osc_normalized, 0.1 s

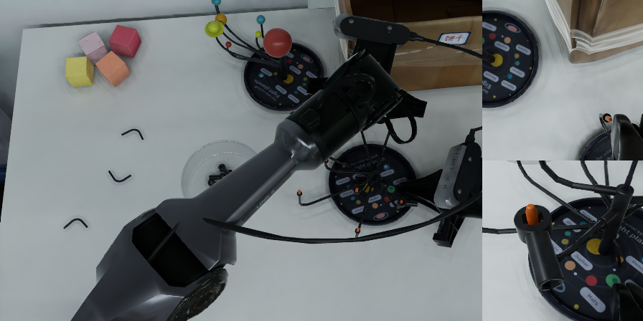R 355 -159 16, 31 79 -52, 93 -36 0, 0. L 449 -101 112, 44 -11 -89, -27 -96 -2, 9. Camera 20 -23 884, 40 11 -91, 2 -99 -11

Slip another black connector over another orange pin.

[0.000, 0.000, 0.000, 0.000, 0.000, 0.000, 1.00, 0.002, 0.008, -0.004, 0.000, 0.000, 0.000, 1.00]
